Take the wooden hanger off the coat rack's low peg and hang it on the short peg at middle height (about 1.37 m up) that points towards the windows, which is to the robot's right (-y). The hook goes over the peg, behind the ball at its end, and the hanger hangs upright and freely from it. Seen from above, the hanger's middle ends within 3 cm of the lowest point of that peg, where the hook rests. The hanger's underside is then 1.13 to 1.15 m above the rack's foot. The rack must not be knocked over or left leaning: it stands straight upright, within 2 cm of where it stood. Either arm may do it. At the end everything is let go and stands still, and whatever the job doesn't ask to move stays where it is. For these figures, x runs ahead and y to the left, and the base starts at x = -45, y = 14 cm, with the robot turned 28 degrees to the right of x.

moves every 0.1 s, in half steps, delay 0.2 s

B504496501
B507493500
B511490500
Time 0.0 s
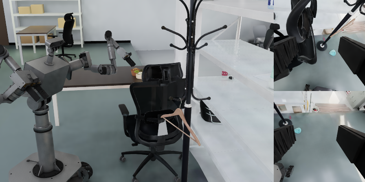C520 R374628589566568468480475405072e301627569 L491641797567570474485479403072e451644776 E500525

B513488500
B514487500
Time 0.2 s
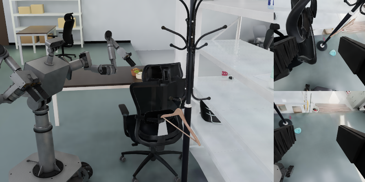C520 R374628589566568468480476405072e301627569 L491641796567570474485479403072e451644775 E500525

B514487500
B514487500
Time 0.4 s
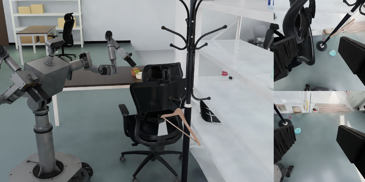C520 R375628586566568468480476405072e303627567 L492641794567570474485479403072e452644773 E500525

B515487500
B515487500
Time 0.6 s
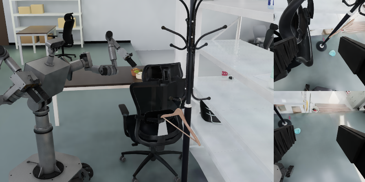C520 R376628584566568468480476405072e304627564 L493641791567570474485479403072e453644771 E500525

B515487500
B514487500
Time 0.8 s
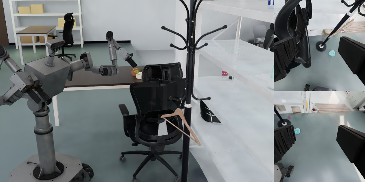C520 R377628582566568468480476405072e304627563 L494641790567570474485479403072e454644769 E500525

B514487500
B514487500
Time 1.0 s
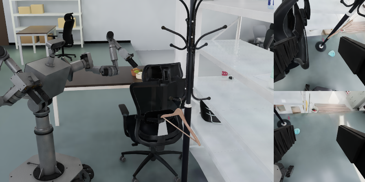C520 R379628579566568468480476405072e306627560 L496641787567570474485479403072e455644766 E500525

B514487500
B514486500
